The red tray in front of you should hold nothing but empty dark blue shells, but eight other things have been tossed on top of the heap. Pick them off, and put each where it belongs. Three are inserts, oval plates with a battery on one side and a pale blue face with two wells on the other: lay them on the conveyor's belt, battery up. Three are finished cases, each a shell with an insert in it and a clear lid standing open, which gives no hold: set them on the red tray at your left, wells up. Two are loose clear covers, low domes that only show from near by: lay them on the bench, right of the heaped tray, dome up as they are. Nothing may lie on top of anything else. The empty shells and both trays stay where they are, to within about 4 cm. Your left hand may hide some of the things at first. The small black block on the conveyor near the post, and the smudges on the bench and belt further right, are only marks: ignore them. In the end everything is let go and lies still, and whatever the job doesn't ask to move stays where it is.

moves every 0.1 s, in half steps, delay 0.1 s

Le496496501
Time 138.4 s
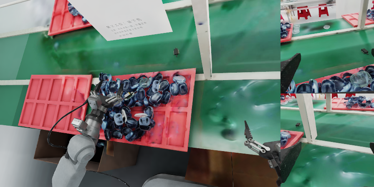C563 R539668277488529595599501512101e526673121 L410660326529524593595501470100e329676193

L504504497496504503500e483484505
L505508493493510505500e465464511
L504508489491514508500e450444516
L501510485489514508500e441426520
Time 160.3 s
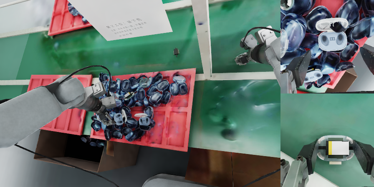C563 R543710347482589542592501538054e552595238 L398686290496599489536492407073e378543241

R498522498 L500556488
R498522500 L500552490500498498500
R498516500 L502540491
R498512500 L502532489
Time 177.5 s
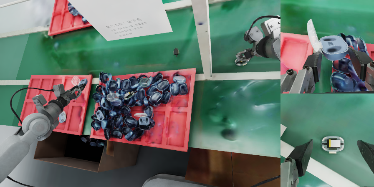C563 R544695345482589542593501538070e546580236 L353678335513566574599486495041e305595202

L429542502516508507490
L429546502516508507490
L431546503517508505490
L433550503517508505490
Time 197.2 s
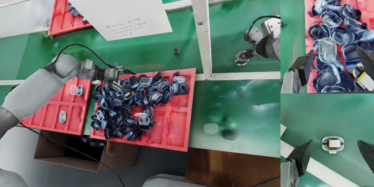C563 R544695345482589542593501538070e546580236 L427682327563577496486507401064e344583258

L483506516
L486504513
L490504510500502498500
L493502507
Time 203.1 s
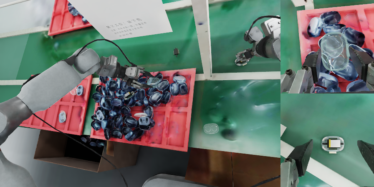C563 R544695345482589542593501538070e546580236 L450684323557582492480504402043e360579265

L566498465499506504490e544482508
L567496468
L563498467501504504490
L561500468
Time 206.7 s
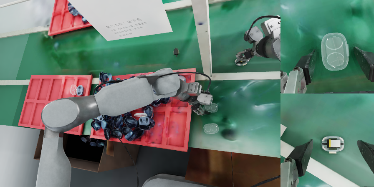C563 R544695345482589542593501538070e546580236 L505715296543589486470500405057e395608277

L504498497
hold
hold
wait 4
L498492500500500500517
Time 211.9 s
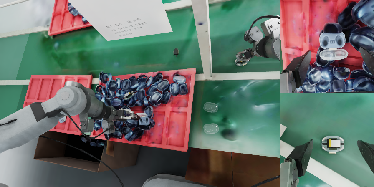C563 R544695345482589542593501538070e546580236 L423684284531595495405531502073e328582244

hold
L504510497502500502500
L508522498
L517542495505498503500
L524556495507496507500
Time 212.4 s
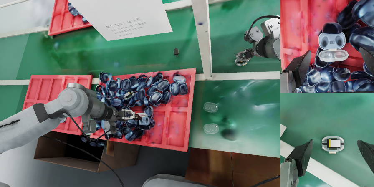C563 R544695345482589542593501538070e546580236 L424687284530595498405530502073e329583245

L524562489505500505500
L521562492503502504500
L515550493
L511540494e525502522
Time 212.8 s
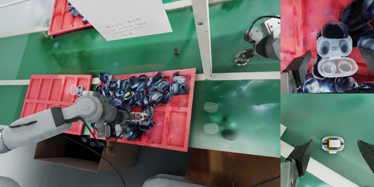C563 R544695345482589542593501538070e546580236 L429698284527596502404527502073e334585251

L506524499e517498513
L500516500
L500508502500500500473
L500504500500500500473
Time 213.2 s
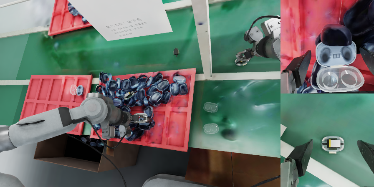C563 R544695345482589542593501538070e546580236 L430703283527596502404527503070e337585254

L500502500500498500481
L500502500500498502486
L500502500500500502486
L500502500500502500486
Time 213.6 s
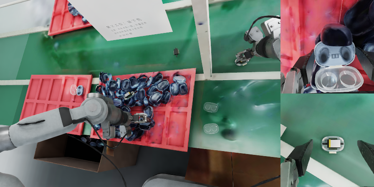C563 R544695345482589542593501538070e546580236 L430703283527596502404527502061e337586254

L496494503
L493486507
L490462512
L487442517
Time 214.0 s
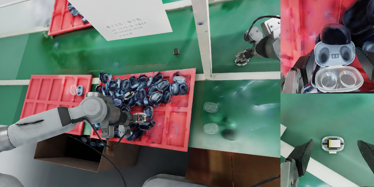C563 R544695345482589542593501538070e546580236 L429701283527596501404527503061e336584253

L491426516
L494420513
L498436509e498462478
L499458506e501470484
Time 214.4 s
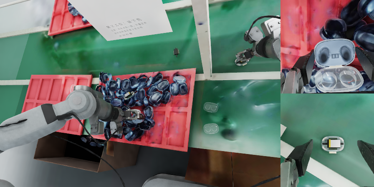C563 R544695345482589542593501538070e546580236 L427687285527596501404527502061e334579248

L496482503
L498496500
hold
hold
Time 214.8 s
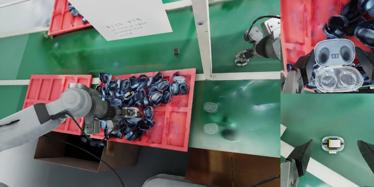C563 R544695345482589542593501538070e546580236 L427683286527596502404527502061e333576246

L494498499498498502490
L488496500498496502490
L473492505498492500490
L457490508496488501490
L441492512496484503490
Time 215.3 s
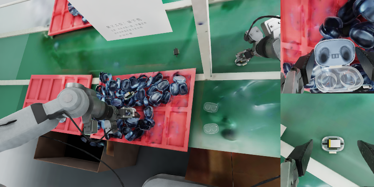C563 R544695345482589542593501538070e546580236 L423682286526597501403526498061e332576244

L433494513496482503490
L431496512494482503490
L431498512494482503490
L433498511496482503490
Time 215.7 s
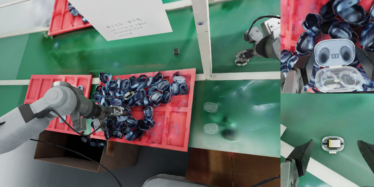C563 R544695345482589542593501538070e546580236 L410681287523597501404523486061e325578237

L433500511494480503490
L433500511494482503490
L431500513496482503490
L431500512496480503490
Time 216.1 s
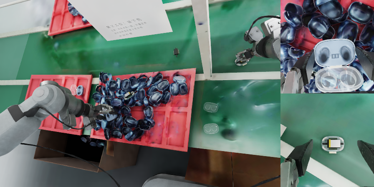C563 R544695345482589542593501538070e546580236 L396681289520598500406520473061e320581231

L433498511494482503490
L431498512494482503490e485504474
L429500514496480503490
L427500512494480503490
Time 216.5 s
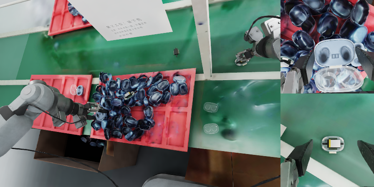C563 R544695345482589542593501538070e546580236 L382681291518598499409516461061e316583225

L431500510494482501490
L431500513496482503490
L431500512496480503490e497490482
L431498512494480503490e501482485
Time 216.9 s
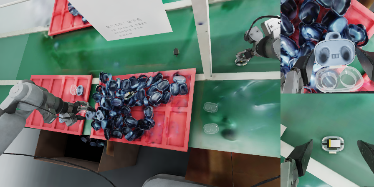C563 R544695345482589542593501538070e546580236 L368681293516599497415512449061e313585221

L427498512495482505490
L429500512497482505490
L431500510496482503490
L431506510494482501490e508478500
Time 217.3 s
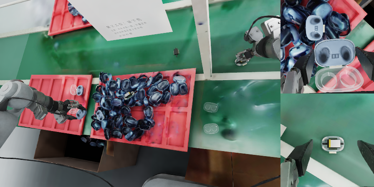C563 R544695345482589542593501538070e546580236 L354681295513599495422508438061e313584219

L431510512494480503490e514470507
L429520510495480507490
L438530508495482505490
L442538507494482503490
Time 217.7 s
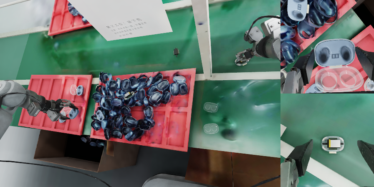C563 R544695345482589542593501538070e546580236 L341684297512599493430504428061e314581220

L442542507494480503490e513494524
L442544507494480503490e516494528
L440544504493482505490
L452548503493482505490
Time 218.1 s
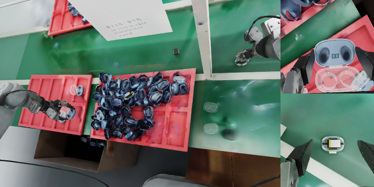C563 R544695345482589542593501538070e546580236 L330692298511599491440500420061e316582224

L464548503495484505490
L478532502496492503490
L491528504498494500490
L497528507500494502490
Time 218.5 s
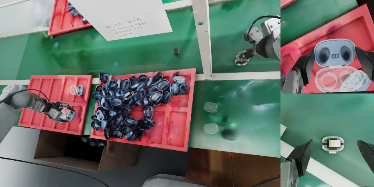C563 R544695345482589542593501538070e546580236 L324700298510599488448495415061e317584229

L496528501
L498522500498496500490
L498512502
L499510504
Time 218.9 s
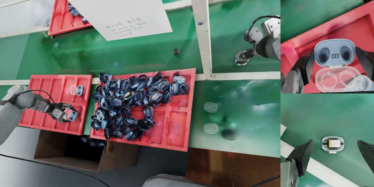C563 R544695345482589542593501538070e546580236 L323705298510599488451494413061e318586231

L501512506e494516499
L501514504e494518499
L502516502
L498510500
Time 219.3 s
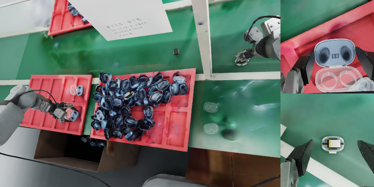C563 R544695345482589542593501538070e546580236 L324708299510599488451494413061e317588232

L498506500
L498506502
L500504502500498500514
L500500502500498500514
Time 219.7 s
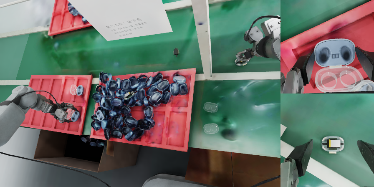C563 R544695345482589542593501538070e546580236 L323709299510599488451494413061e317588232

L501498504502500500511e493508493
Le493508493
hold
hold
